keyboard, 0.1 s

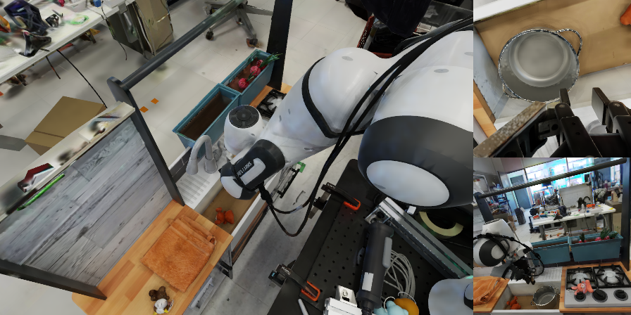R 0 789 456, -5 99 15, -76 7 -65, 30. Camera 841, 0 84 54, 100 0 0

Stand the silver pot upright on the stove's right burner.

> x1
